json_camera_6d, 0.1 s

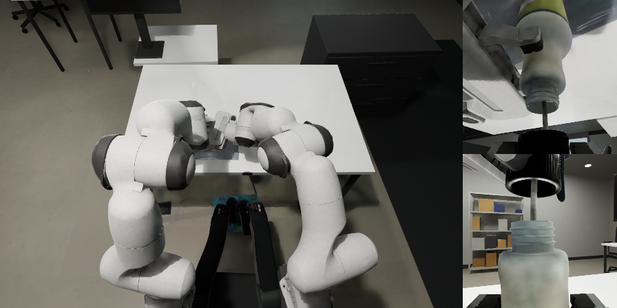R -127 -126 1257, -97 -22 14, 26 -80 54, 43. L -136 -172 1180, 41 -21 89, -86 -42 30, 33. Camera 1122, 1 -56 -83
{"right": {"position": [-0.127, -0.126, 1.257], "rotation": [0.007, -0.555, -0.832, 0.259, -0.802, 0.538], "gripper": 0.043}, "left": {"position": [-0.136, -0.172, 1.180], "rotation": [-0.311, 0.884, 0.348, -0.859, -0.418, 0.295], "gripper": 0.033}}

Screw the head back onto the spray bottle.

{"right": {"position": [-0.130, -0.123, 1.259], "rotation": [0.003, -0.562, -0.827, 0.274, -0.795, 0.541], "gripper": 0.000}, "left": {"position": [-0.139, -0.169, 1.185], "rotation": [-0.314, 0.882, 0.351, -0.863, -0.419, 0.281], "gripper": 0.000}}
